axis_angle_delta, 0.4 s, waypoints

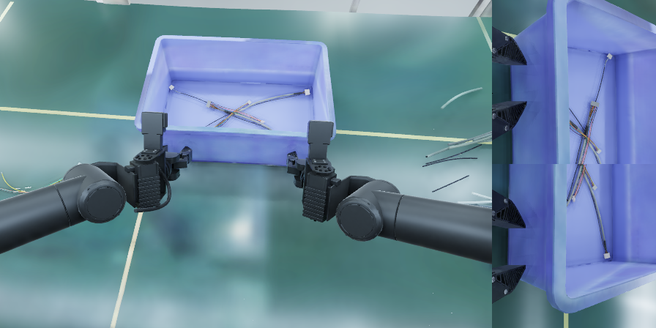R 586 -136 96, 71 -1 -71, -1 -100 0, 48. L 588 202 94, 70 0 -71, -1 -100 0, 47. Camera 164 -3 834, 47 3 -88, 5 -100 0

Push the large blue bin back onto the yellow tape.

right position: 4.7 -0.5 0.7; rotation: 0.08 -0.93 -0.35 0.9; gripper: 4.8
left position: 5.1 -0.4 0.8; rotation: -0.05 -0.99 0.14 1.0; gripper: 4.6
